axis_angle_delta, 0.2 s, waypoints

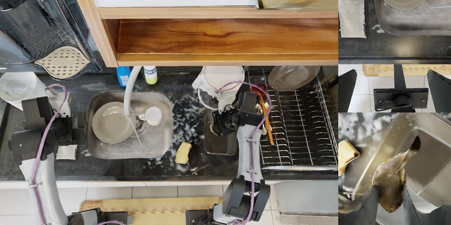R 347 -248 313, 36 39 -85, 45 -87 -20, 28. L 276 268 488, 47 -2 -88, -1 -100 2, 87. Camera 35 -47 1291, 36 -1 -93, -2 -100 0

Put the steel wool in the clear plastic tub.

right position: 0.1 -0.4 -3.2; rotation: -0.04 -0.06 1.00 2.7; gripper: 0.0
left position: 0.0 0.0 0.0; rotation: -0.06 -0.98 -0.18 0.1
